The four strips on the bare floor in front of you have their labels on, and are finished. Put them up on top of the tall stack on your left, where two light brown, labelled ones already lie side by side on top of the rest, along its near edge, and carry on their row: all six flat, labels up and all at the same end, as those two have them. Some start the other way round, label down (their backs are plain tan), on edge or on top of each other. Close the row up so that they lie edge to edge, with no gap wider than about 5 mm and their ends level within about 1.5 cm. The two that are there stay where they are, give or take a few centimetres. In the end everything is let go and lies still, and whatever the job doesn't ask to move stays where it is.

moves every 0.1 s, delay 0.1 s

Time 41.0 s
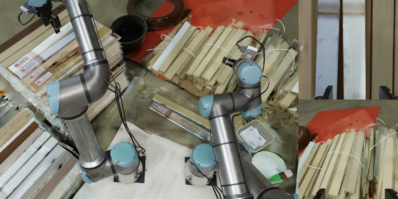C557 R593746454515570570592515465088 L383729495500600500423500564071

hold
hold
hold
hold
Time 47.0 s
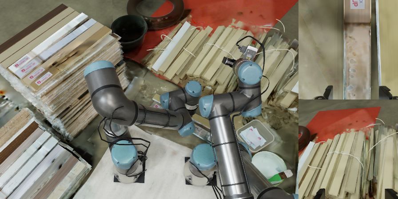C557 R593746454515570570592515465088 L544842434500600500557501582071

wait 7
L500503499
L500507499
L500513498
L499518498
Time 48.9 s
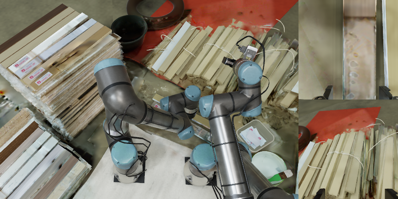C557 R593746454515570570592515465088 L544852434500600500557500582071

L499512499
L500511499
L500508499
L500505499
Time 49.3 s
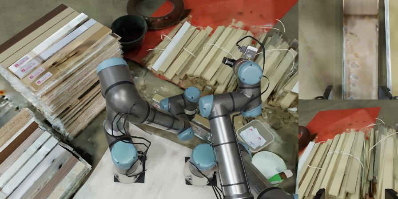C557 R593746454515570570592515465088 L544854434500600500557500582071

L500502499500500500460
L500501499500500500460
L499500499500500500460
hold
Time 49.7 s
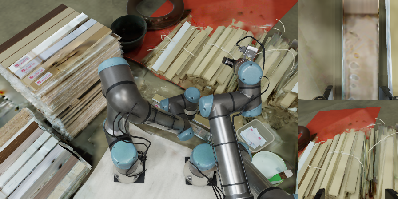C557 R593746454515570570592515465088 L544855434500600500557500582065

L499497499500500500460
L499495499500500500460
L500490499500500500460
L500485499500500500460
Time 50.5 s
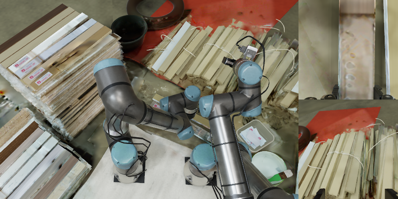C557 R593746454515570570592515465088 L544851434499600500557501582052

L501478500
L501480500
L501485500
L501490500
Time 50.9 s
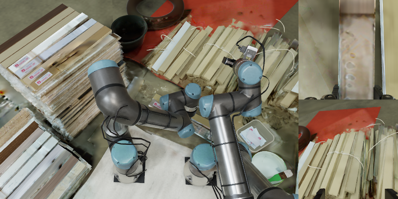C557 R593746454515570570592515465088 L544846433499600500557501582052

L501494500
L502497500
L501498500
L501500500
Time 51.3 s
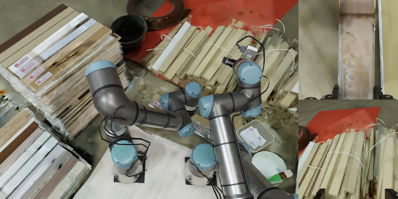C557 R593746454515570570592515465088 L544844433499600500557501582052

hold
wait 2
L502496505501500499490
L505483519501501498490
L508462539503501497490
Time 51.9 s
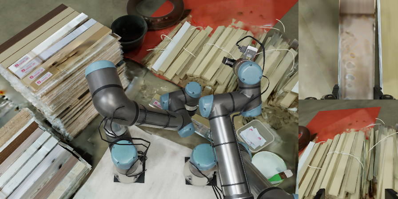C557 R593746454515570570592515465088 L544843434500600500557500582052

L508435565504501495490
L502406589507501493490
L499419576506501494490
L485397591508501494490
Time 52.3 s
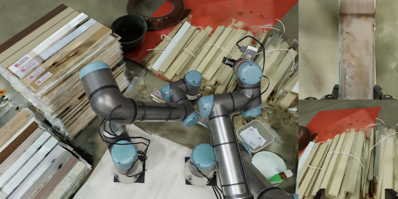C557 R593746454515570570592515465088 L547827450505600504558494582052

L484421567506501496490
L467396582508501496490
L471418562507500497490
L450390575509500497490
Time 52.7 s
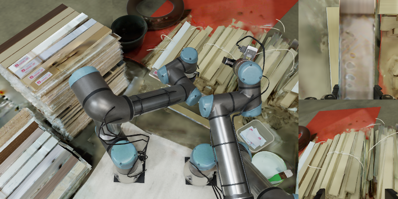C557 R593746454515570570592515465088 L543809466508599509558488581052

L457414556507500498490
L434387565510500498490
L446412548508500499490
L423388551510500499490
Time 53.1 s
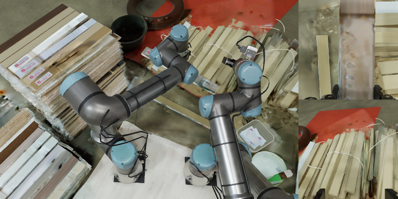C557 R593746454515570570592515465088 L532785482510598516558481580052

L438414536508500500490
L417395534510500501490
L435420523507500501490
L419407519509500501490
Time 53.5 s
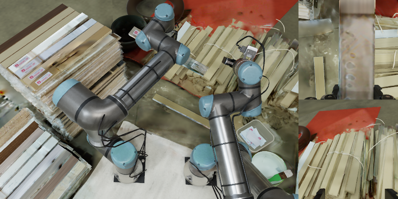C557 R593746454515570570592515465088 L514759493511597524558475578052

L412403512509500502490
L428423507507500502490
L431428501507500502490
L446445498505500502490
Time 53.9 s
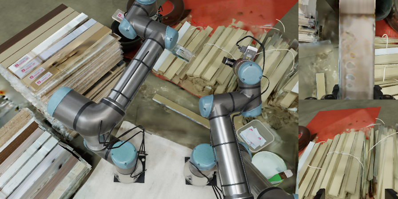C557 R593746454515570570592515465088 L498741496510595529558471576052

L462462497504500501490
L476476497
L486487498
L493493499
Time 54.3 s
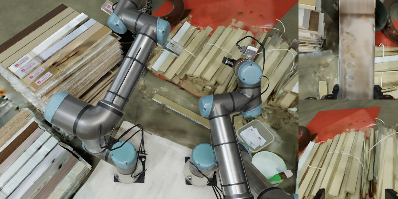C557 R593746454515570570592515465088 L488731495509594533558469575052

L496497499
L498498499
L498499499
hold
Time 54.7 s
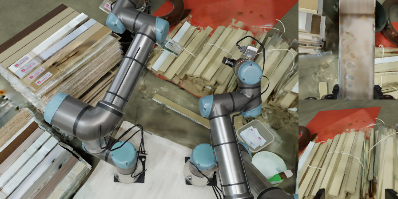C557 R593746454515570570592515465088 L486729495509594533558468575052

hold
hold
L496499503499497500490
L483497511498491500490
L462493523497482499490
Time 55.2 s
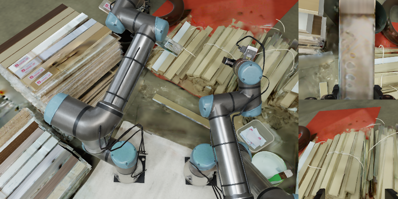C557 R593746454515570570592515465088 L486729495508594533558468575052

L436490536495471498490
L407488546493460496490
L377487550492450495490
L397491539493459496490
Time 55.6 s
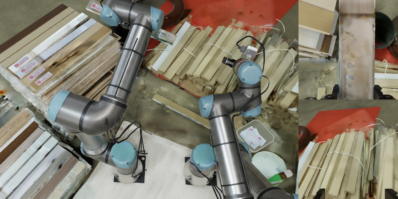C557 R593746454515570570592515465088 L472726502503595531540470587052

L377493536493453495490
L358497529493448494490
L384499521494458495490
L363502513494452495490
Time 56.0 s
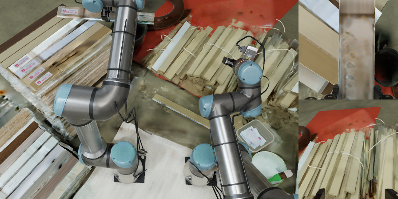C557 R593746454515570570592515465088 L443724512495597525502475597052

L398503506495465496490
L378506498495459495490
L363509487495455495490
L388509487496463496490
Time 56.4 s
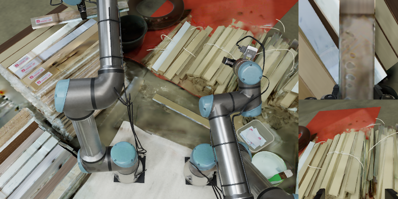C557 R593746454515570570592515465088 L414724514491598519468479592052

L380511478495460495490
L385513471496462495490
L393514468496464496490
L413513471497471496490
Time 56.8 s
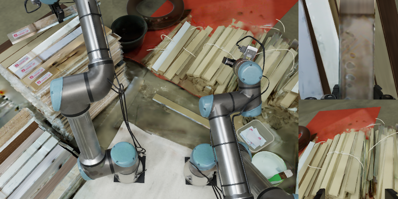C557 R593746454515570570592515465088 L385726509490599512439484577052

L441510479498480498490
L465507487499488498490
L482505494499494499490
L491504498
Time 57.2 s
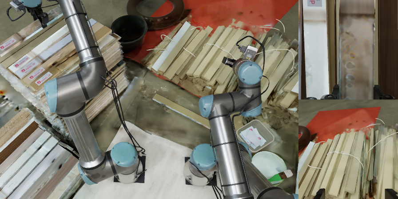C557 R593746454515570570592515465088 L368728503490599508424487564052

L496503500
L498503501
L499502501
L500502501
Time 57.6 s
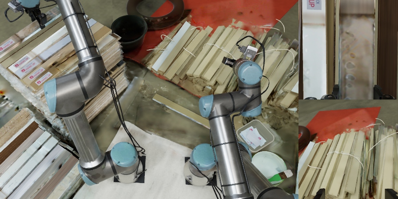C557 R593746454515570570592515465088 L366728502490599508423488563052

hold
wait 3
R497504504498499499500
R488516514495493497500
R473536529489485493500
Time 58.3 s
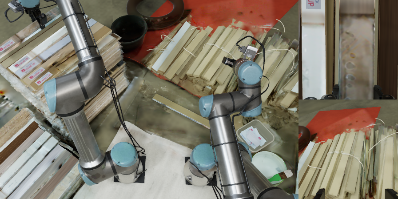C557 R593746455515570570593515465088 L366729502491599507423488563052

R454560544483476489500
R435586555476466486500 L501498500
R444574545480471488500 L501498500
R431593544476464486500 L500498500
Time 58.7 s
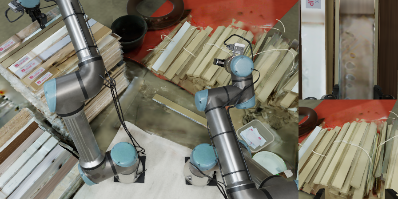C557 R584758464509577563598504480088 L366729502491599507423488563052

R421610539474457485500
R434591529478465488500
R424609522475458487500
R419621510473453486500
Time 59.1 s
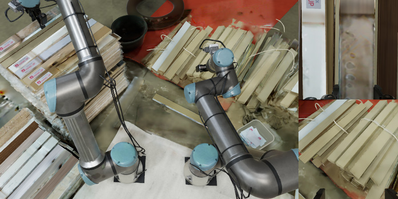C557 R567781474502588548599492512088 L366728502490599508423488563052

R435598505478462489500
R431609494476458489500
R433613483475456490500
R448590483480465492500
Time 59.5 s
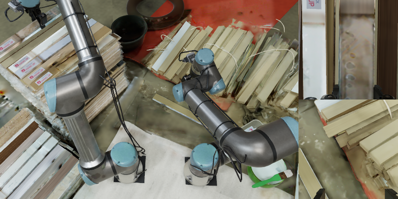C557 R550807476498596529588488547088 L366728502490599508423488563052

R450592475479464493500
R456586470480466494500
R461578468482468495500
R470563472485474496500
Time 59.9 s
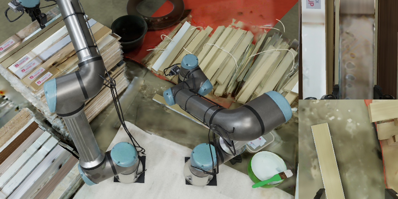C557 R536832469498600509566495575088 L366729502490599508423488563052

R480543479490482497500
R489526487494489498500
R494513492497495499500
R497507496498497500500
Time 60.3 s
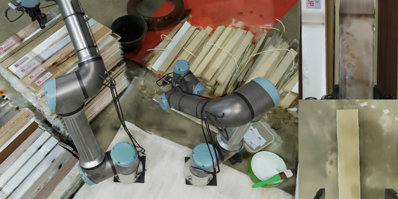C557 R531841465500600501555499584088 L366729502491599508423488563052

R499503498
R499502499
hold
hold
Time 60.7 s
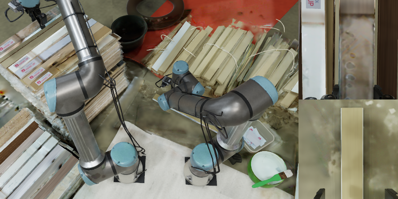C557 R531842464500600499553501585088 L366729502491599508423488563052

hold
hold
hold
R502502499501501500481
R504504498501501500481
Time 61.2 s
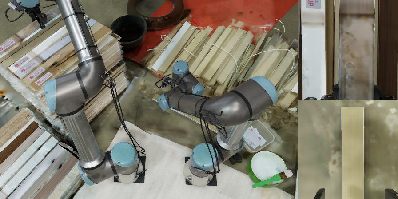C557 R531843464500600499553501585088 L366729502491599508423488563052

R507509496501500500481 L501503500499500499490
R509512494 L501507500
R510515493500500499491 L501513500497500497490
R511517492 L500518500496500495490
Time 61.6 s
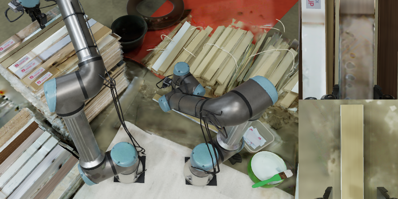C557 R532844463499600500553500585068 L366729502491599507423488563052

R512518491 L500522500495500494490
R512518491 L500524500495500494490
R512518491 L500523500495500494490
R512518491 L500523500495500494490
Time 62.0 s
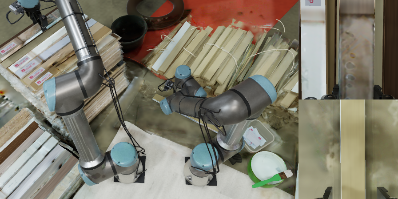C557 R535848462500600500553500585069 L366734502495600504423494563052

R511517492 L500522500496500495490
R509517493 L500521500497500496490
R507515495 L503517498498500497490
R504514497 L505515496
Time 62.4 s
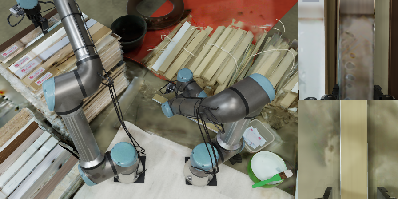C557 R537852460500600500553500585069 L366739502499600501423499563052

R503510498 L509510493
R502506499 L512504490
R501502499500499500460 L513502489
R501500499500499500460 L513501490
